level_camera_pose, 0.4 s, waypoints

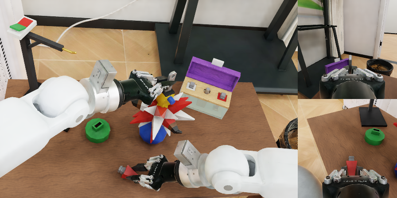R 82 823 368, -65 72 25, 36 0 93, 25. L 159 597 524, 82 25 52, 54 -2 -84, 7. Camera 1130, 13 79 60, 99 -16 0
R521706342435572525536500593025 L540649381582525552554498416007

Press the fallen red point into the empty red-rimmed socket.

R527699333430566525534500594020 L540647381582525552554498416000
